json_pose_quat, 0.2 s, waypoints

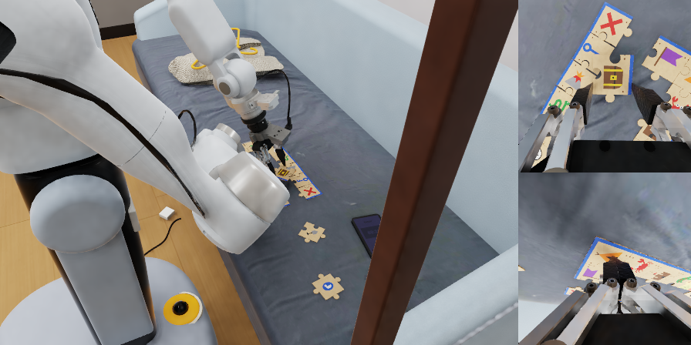R 397 85 11, 42 22 -88, -47 89 0, 0. L 500 162 43, 30 -25 -92, -83 -55 -13, 50. Camera 81 -682 823, 30 70 -64, 92 -40 -1
{"right": {"position": [0.397, 0.085, 0.011], "rotation": [0.237, -0.233, 0.941, 0.056], "gripper": 0.000}, "left": {"position": [0.500, 0.162, 0.043], "rotation": [0.034, 0.857, -0.476, 0.197], "gripper": 0.050}}

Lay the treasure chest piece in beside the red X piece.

{"left": {"position": [0.498, 0.146, 0.043], "rotation": [0.038, 0.893, -0.408, 0.185], "gripper": 0.039}}
